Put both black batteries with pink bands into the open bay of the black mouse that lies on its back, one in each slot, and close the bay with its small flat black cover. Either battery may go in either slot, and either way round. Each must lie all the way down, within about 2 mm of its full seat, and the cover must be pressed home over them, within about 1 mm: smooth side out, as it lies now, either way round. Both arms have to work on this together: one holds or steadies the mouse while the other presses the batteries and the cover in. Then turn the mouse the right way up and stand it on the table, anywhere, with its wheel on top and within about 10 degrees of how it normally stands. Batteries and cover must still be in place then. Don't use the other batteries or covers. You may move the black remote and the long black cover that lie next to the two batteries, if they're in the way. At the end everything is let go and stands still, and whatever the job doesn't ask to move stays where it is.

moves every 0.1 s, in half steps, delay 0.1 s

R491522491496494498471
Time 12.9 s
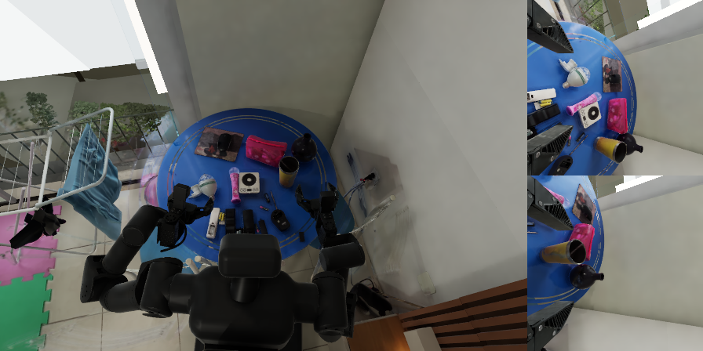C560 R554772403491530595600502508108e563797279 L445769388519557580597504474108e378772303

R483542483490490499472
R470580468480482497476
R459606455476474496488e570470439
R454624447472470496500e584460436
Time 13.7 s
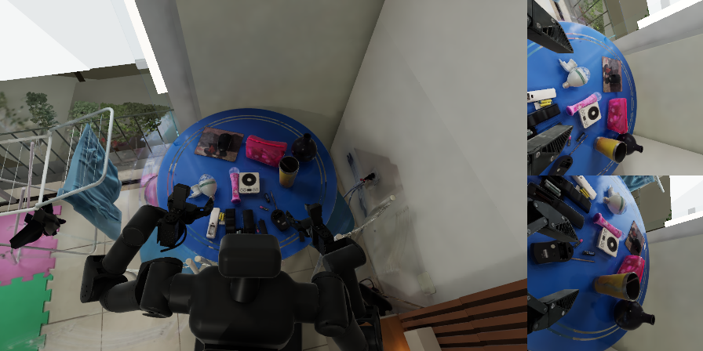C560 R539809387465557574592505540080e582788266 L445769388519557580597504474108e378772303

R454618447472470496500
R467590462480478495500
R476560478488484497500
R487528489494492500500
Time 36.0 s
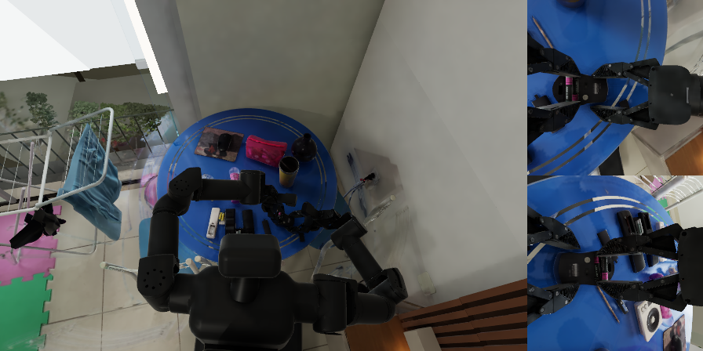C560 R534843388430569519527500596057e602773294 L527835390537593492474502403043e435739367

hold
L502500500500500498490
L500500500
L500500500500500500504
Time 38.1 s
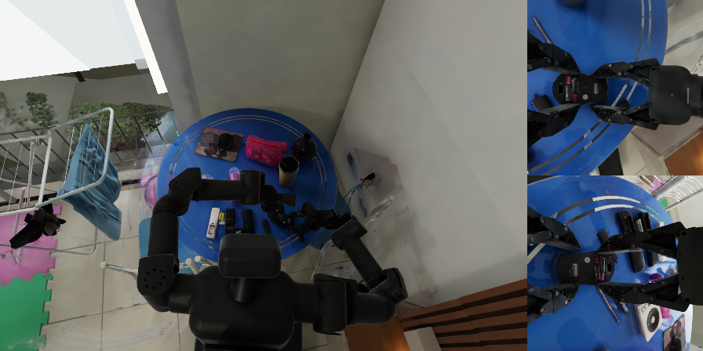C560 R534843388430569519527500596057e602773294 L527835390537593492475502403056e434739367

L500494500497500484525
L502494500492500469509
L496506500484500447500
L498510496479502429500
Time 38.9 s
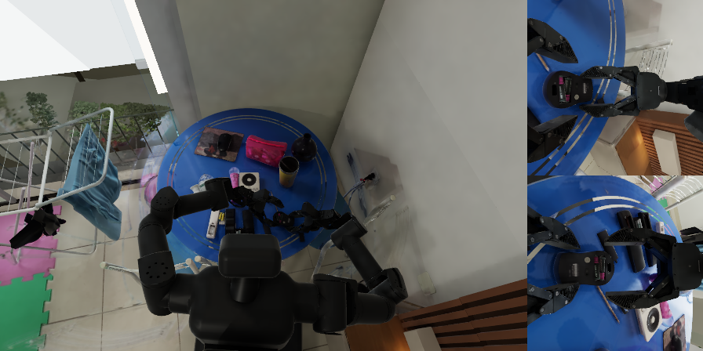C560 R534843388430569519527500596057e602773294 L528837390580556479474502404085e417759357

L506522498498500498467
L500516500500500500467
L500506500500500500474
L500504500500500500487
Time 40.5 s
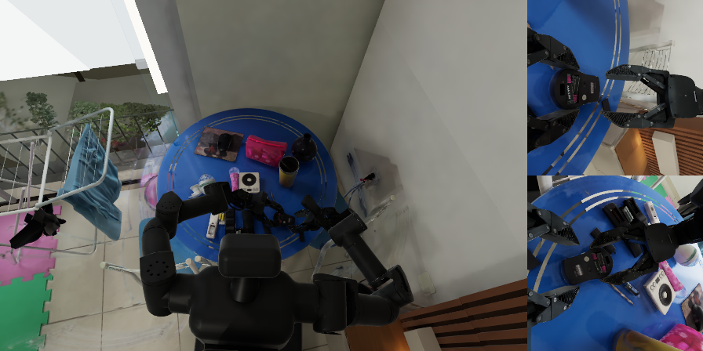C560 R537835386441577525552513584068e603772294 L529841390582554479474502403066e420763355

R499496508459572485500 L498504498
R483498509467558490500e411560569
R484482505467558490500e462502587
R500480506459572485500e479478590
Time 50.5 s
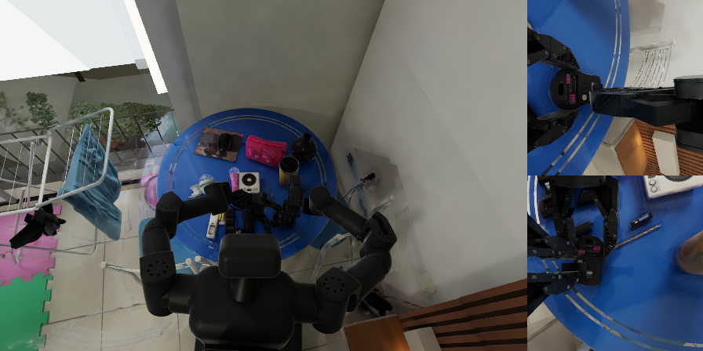C560 R531833386494600502598507483020e595754331 L529841389582554479474502403066e420763355

R466518525500514504490
R487518511500506502490e491490515
R496514502e499482512
R506504504
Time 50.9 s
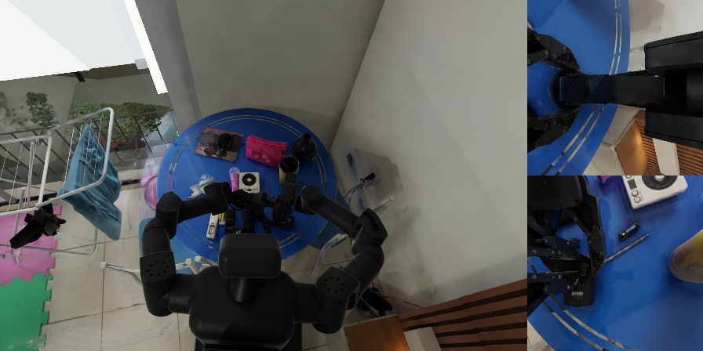C560 R525836390491600503596510474020e591756334 L528841389582554479474502403066e420763355

R504500502
hold
hold
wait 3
R500500502500500500514
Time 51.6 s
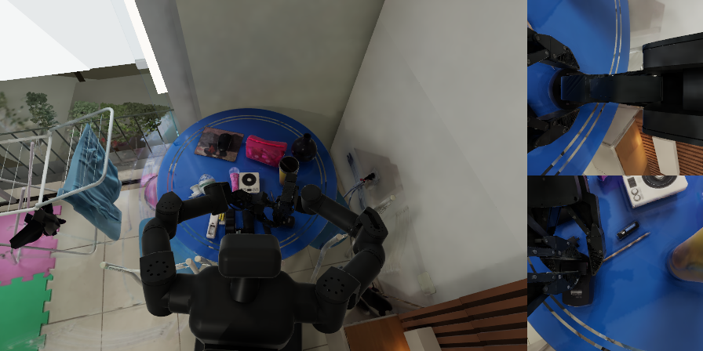C560 R525836390491600503596509475020e591754335 L528841389582554479474502403066e420763355

R500500502500500500510
R500498500500500500507
R498496498
R500488496e506480506
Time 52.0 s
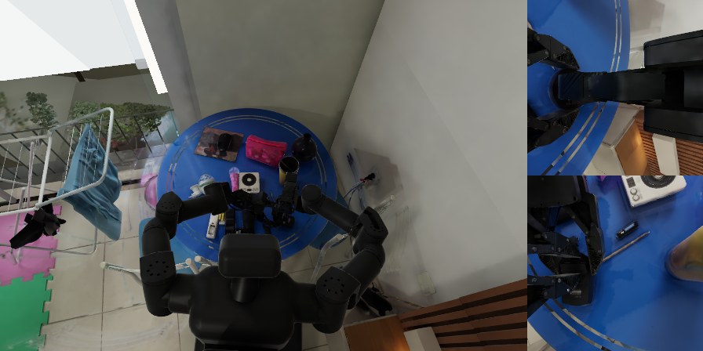C560 R525836391491600504596509475029e591754335 L528841389582554479474502403066e420763355

R502482496e509476507
R504484500500500498477
R502494500500500498477
R500506500500500500483
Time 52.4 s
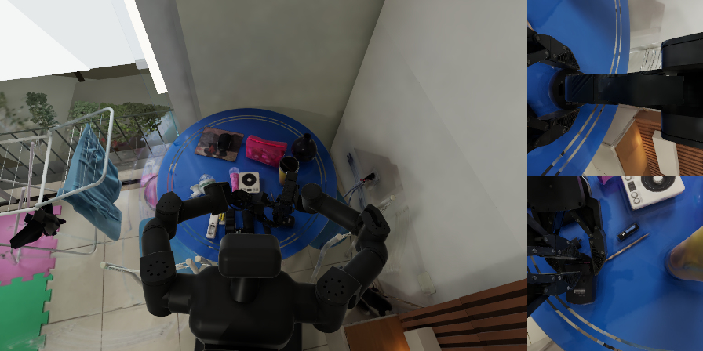C560 R525834390491600503596509474016e592751336 L528841389582554479474502403066e420763355

R500512500
R500520498e496494506
R496526496e494496506
R498520500
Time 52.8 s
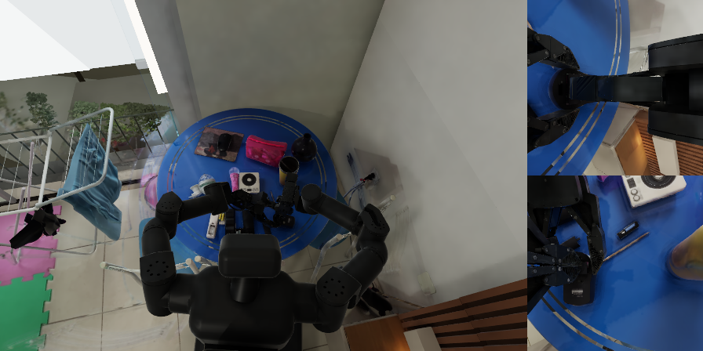C560 R525836390491600504596510474002e592751336 L528841389582554479474502403066e420763355

R500516500
R500510498
R500508498
R500508498
R500508496
R500508496
R500508496
R500508496
R500508496
R500508496
R500508496
R500502496
R500496496
R512486493
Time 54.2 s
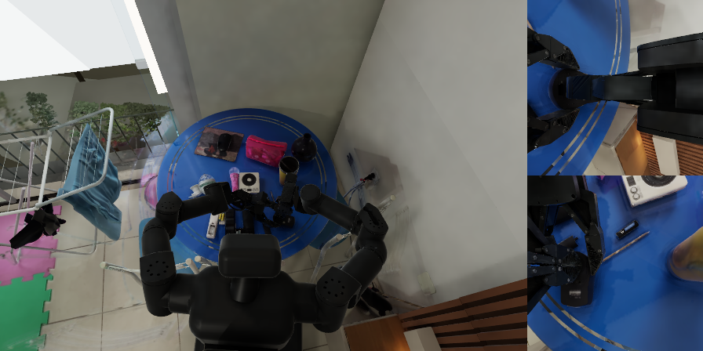C560 R525837390491600504596510474002e592751336 L528841389582554479474502403066e420763355

R522476492
R553470488
R575472480
R589476479
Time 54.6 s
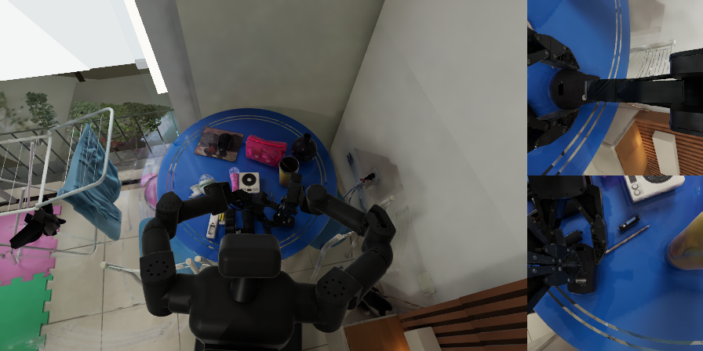C560 R532833388491600503596509474002e597748333 L528841389582554479474502403066e420763355

R583478478
R563484483
R545488489
R520494493
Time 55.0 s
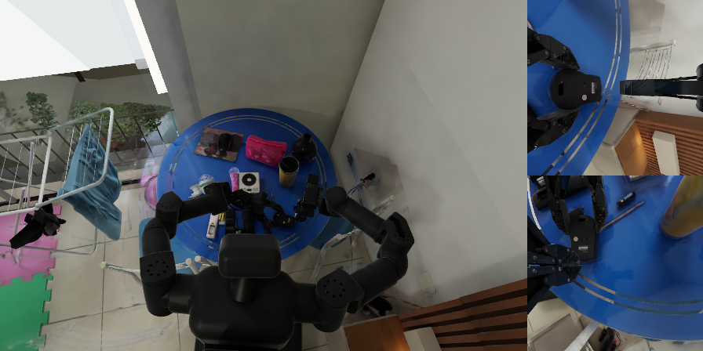C560 R548830384492600503596509474002e606743325 L528841389582554479474502403066e420763355

R506496498
R496498498
hold
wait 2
R494494500503494512540 L498490502
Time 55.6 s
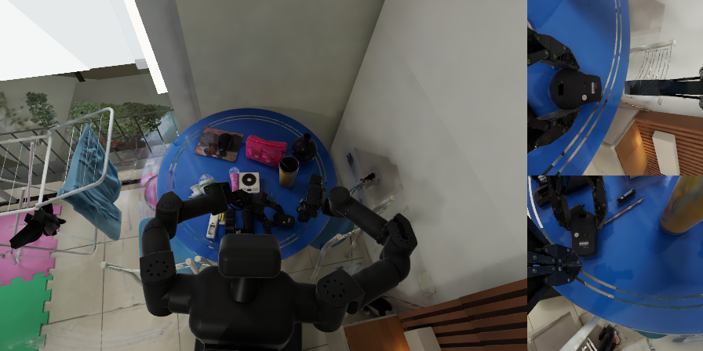C560 R549829384492600503596509474002e607742323 L528841389582554479474502403066e419763355

R490490503506492522540 L496480502
R497484508509488539540 L494458504506502498490
R491480511512482555540 L497436508513504491490
R501476514515482561540 L495432512538512477490
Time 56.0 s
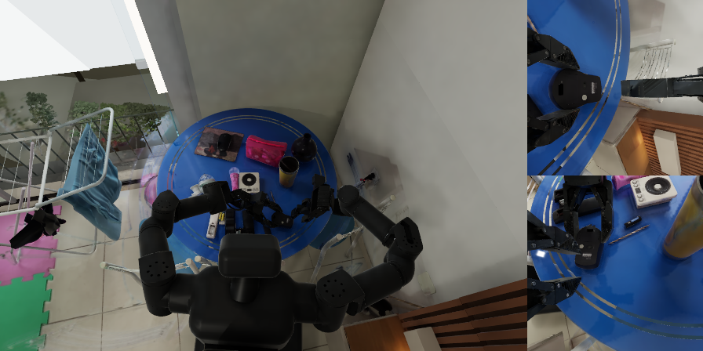C560 R544826385466594507593534485046e610741320 L526838389581555479473504404066e416761356

R495478512514482559529 L493438511560518468490
R500488506507488540515 L494464502535510479490
R498490506507490536505 L494468502540514477490
R490488505506490534500 L500468506537512479490
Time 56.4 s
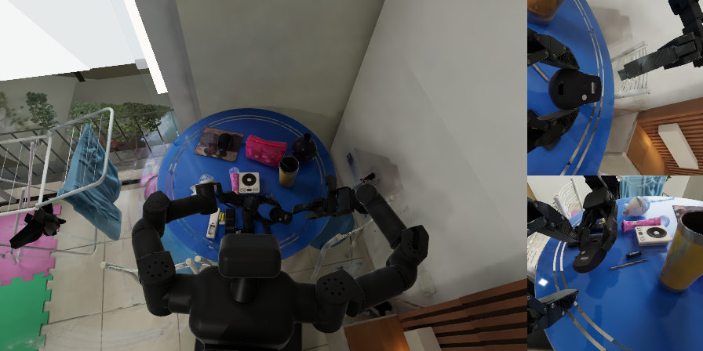C560 R543821387433574509574567500080e611742317 L525830390588547487467539414066e410760354

R492484505507486546500 L491468509542512475490
R483480509512482553500 L491450513573522461490
R490486505509484541500e477532520 L493466511546514475490
R488484507509484545500e470536524 L495464516542512477490
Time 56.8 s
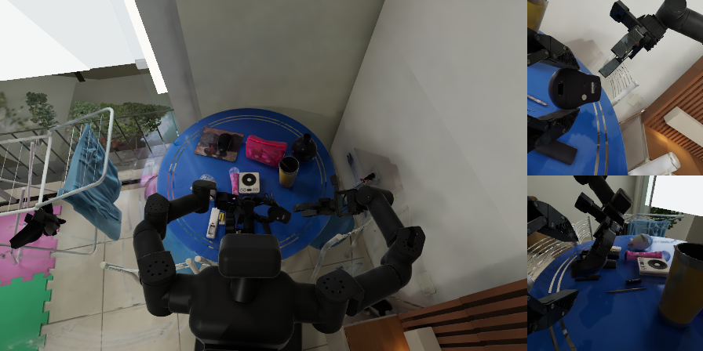C560 R540817388413550504550586512081e608746320 L522825391594533491468574440066e411762353

R488488507506490534500 L499464510538510477490
R484494505507488536500 L497462512542512475490
R488494505506492526500 L499468508537512479490
R482500503506490532500 L497460512542514475490
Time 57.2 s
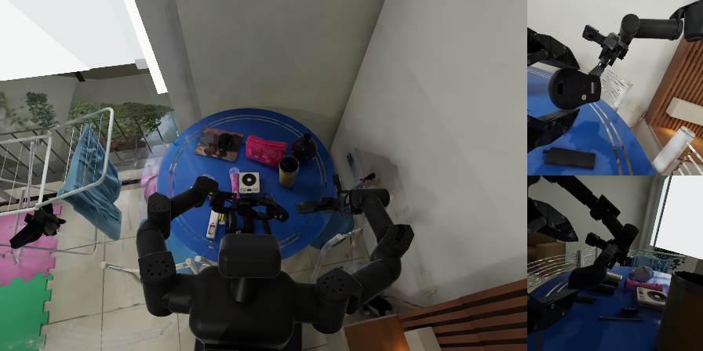C560 R538812389403524498523595521081e602751325 L520821391597522491476592468066e414763354

R490492505506492526500 L499462510537510479490
R470512498501496510500 L497458512546512475490
R456502499503496510500 L491450511565520463490
R444504496503496508500 L495456510554518472490
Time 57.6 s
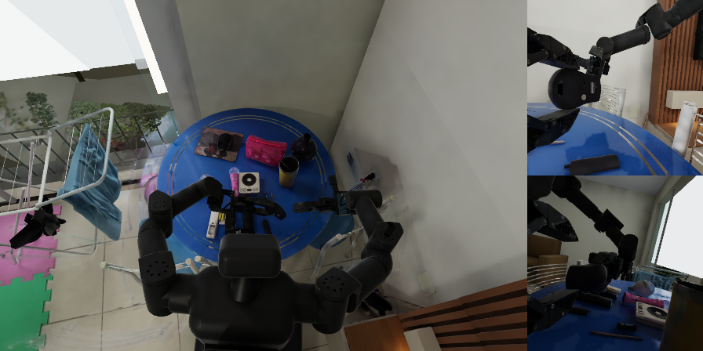C560 R533811390401509494507597524081e597755329 L518816392599508485492600503066e416761356

R446504496 L500468504535512481490
R456504495 L502478502515506491490
R458504495 L506486502
R472504496500500500465 L506486502
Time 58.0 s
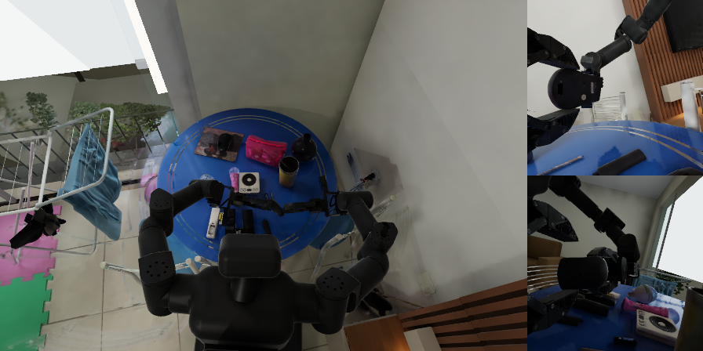C560 R523812389401507493505597526081e595758329 L517813393598502480503597525066e417760356

R482502495500500500465 L504486502e500506496
R494502498500500500472 L504488502
R492490499500498504488 L504490506
R490490499500498504488 L504490506
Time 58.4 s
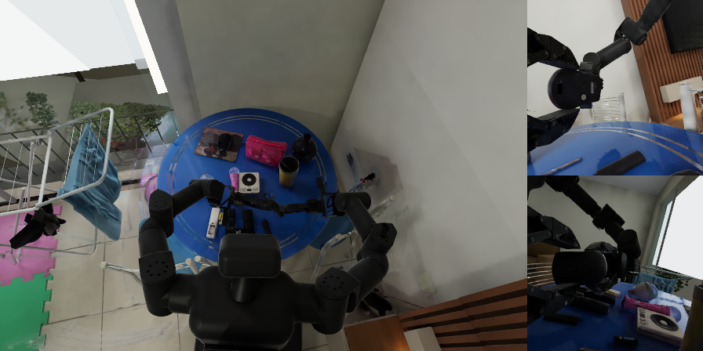C560 R521814389401509493507596525059e595759328 L517813393598502479503597525066e417761356

R490490499500498504488 L504490506
R490492499 L504490506
R490492497 L504490506
R492490497 L504490506
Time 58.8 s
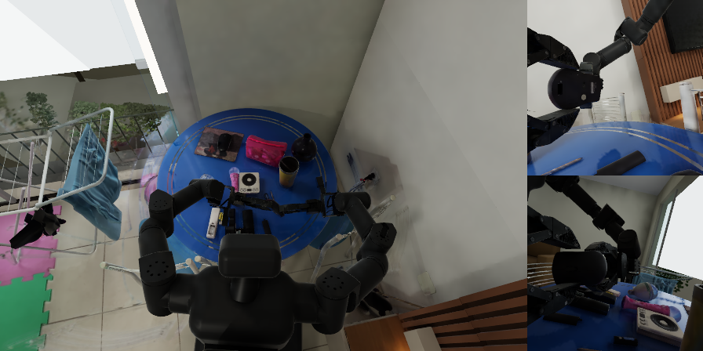C560 R521814389401509493507596526059e595759329 L517813393598502479503597525066e417761356

R492490497 L504490506
R492490497 L504490506
R490490497 L504488506
R490490497 L504488506
R490490497 L504490506
R492490497 L504490506502498498521
R492490497 L502490506502498498521
R494492498 L486490507500500498517
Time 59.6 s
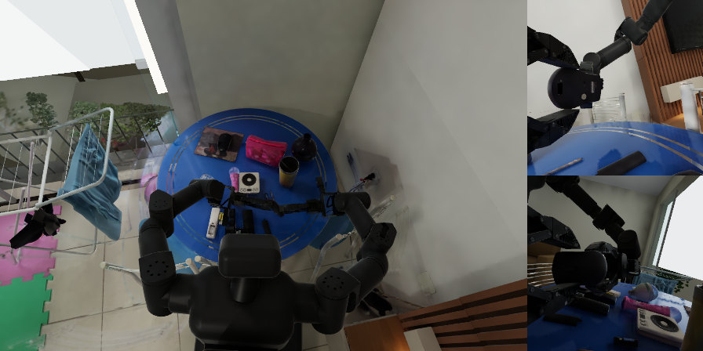C560 R521813389401508493506596526059e595759329 L517813393598502479503597525074e417761356

L471488512500500498507
R508502503 L451486516
R514502503 L437484517
R526506502504500496490 L435470517
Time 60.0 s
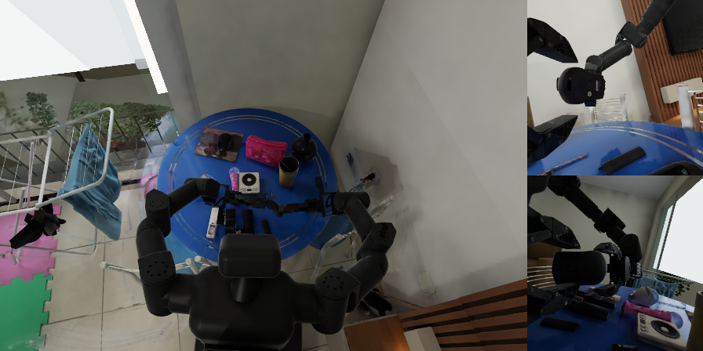C560 R520812389401506492504597526059e595758329 L510811395598501479504597525086e413759356

R538510503508500493490 L439456516
R540522503525498482490 L457460511
R534534500538496473490 L475470508
R530542494552492464490 L490480501
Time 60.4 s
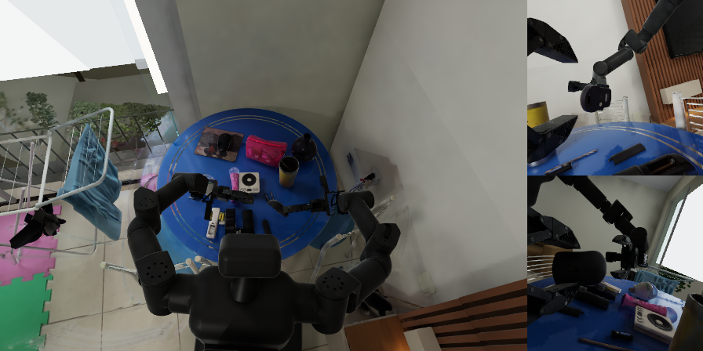C560 R526815389402516492512592538059e598756326 L499805397598502480504597525086e407755355

R527552492561490457490 L498488502
R527550490563488457490 L502492500
R525550488563488457490 L502492500
R525552486563488455490 L502492500
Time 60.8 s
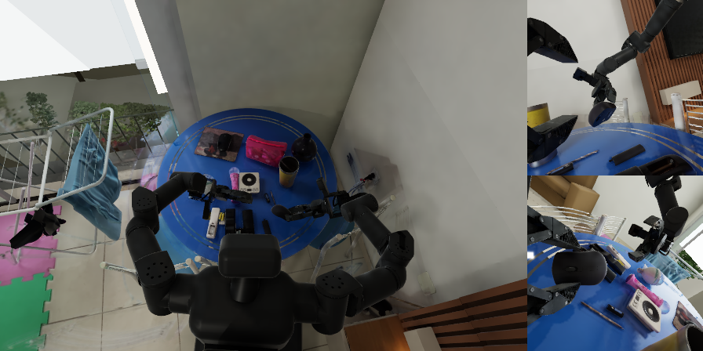C560 R532825389412548500532559574059e607752316 L498804398598502479504597525086e406755355

R525552484563488455490e533490435 L504492500
R521548484554490464490e522498446 L502494502
R515542485542492473490 L502496502
R511542489525496482490
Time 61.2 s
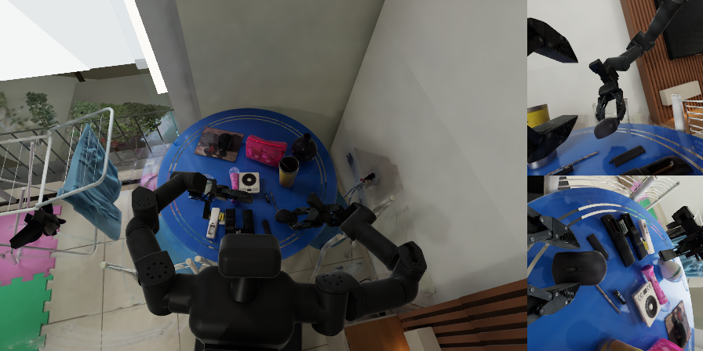C560 R536835388430568520536511593059e613750305 L498804397598501479504597525086e406754355

R505540492511498491490
R504538498506498496490
R502534498
R504526500
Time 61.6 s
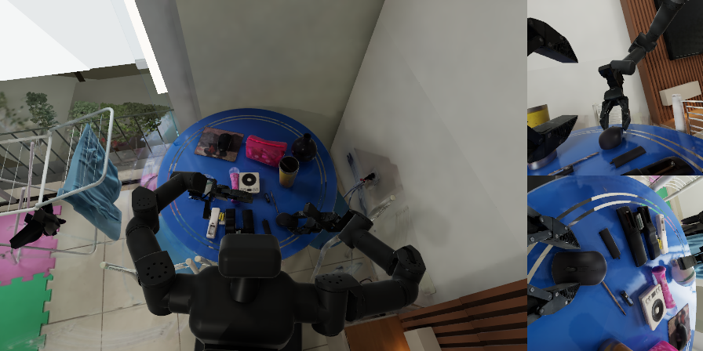C560 R537843387434571524535500594059e613752304 L498804397598501479504597525086e406754355

R504518500
R506516498
R508516493
R510516493
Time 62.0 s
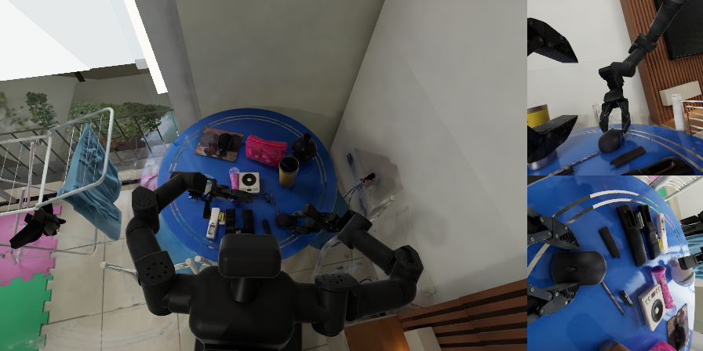C560 R536844388433570525534500594059e612753304 L498804398598501479504597525086e406754355

R510516493
R510516493
R510516493
R510516493
R510516493
R510516493
R510516493
R510514493498502498524
R510514493498502498524
R510508495498502498519
R508494499500500498508
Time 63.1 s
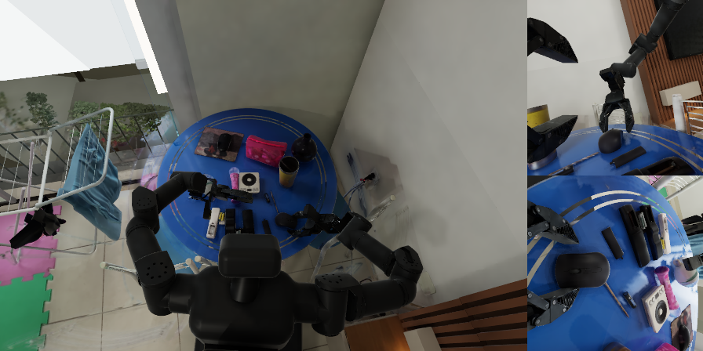C560 R537845386433570524535501594077e612753304 L498804398598501479504597525086e406754355

R514476499
R518460497
R528438496
R535424491
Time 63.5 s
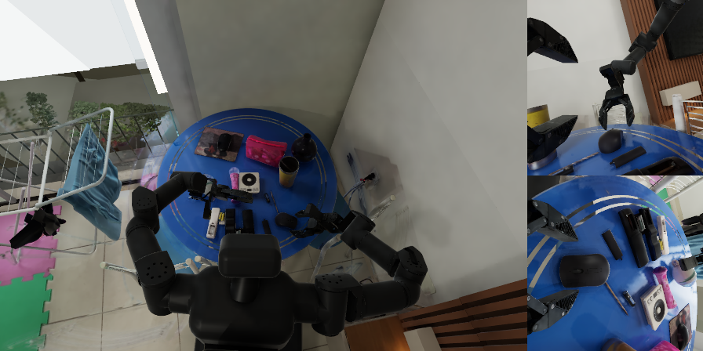C560 R539840385434571524535501594081e615749302 L498804398598501479504597525086e406754355

R544416493
R545414491
R534434494
R522458496
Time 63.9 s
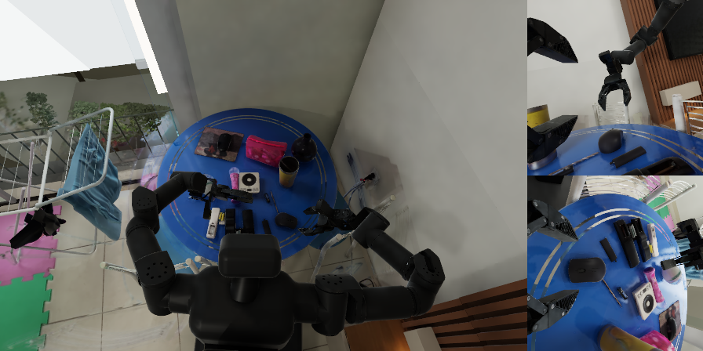C560 R547825383434571524535501594081e619739296 L498804398598501479504597525086e406754355

R510480497
R506492502
R500496502
R500496502
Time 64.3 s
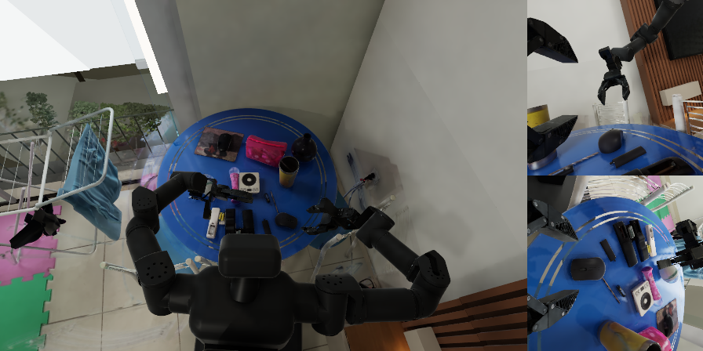C560 R549821382434571524535500594081e620736294 L498804398598501479504597525086e406754355

R500496502
R500496502
hold
hold
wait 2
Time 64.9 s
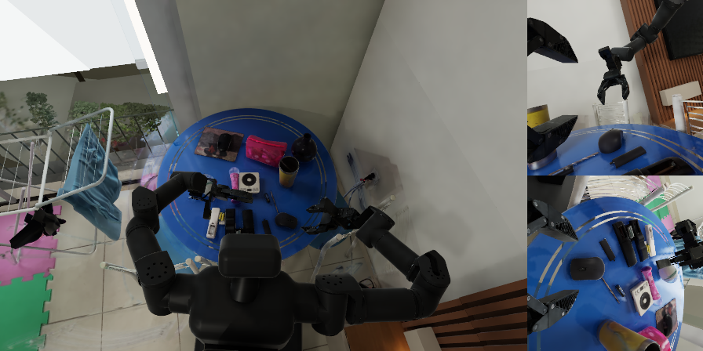C560 R549821382434571524535500594081e620736294 L498804398598501479504597525086e406754355

hold
hold
hold
hold
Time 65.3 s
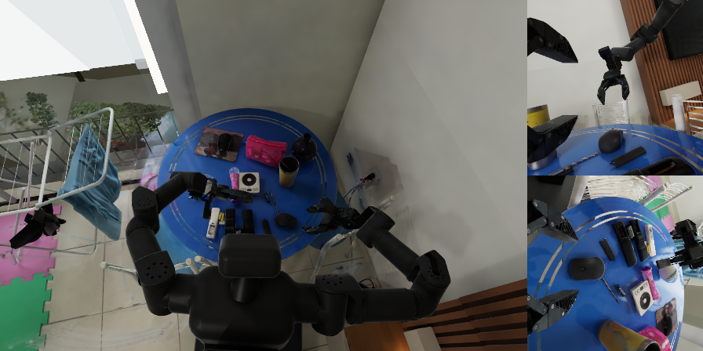C560 R549821382434571524535500594081e620736294 L498804398598501479504597525086e406754355

hold
hold
hold
hold
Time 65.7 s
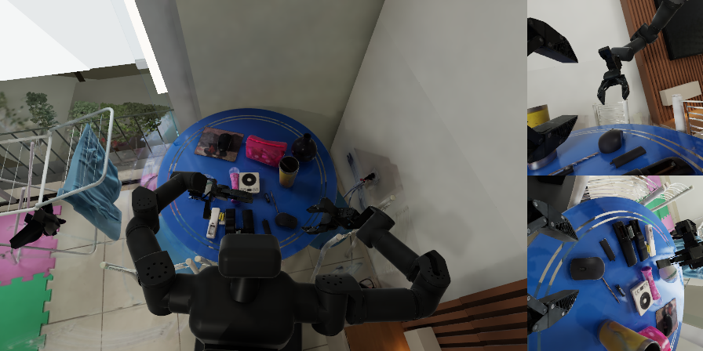C560 R549821382434571524535500594081e620736294 L498804398598501479504597525086e406754355

done
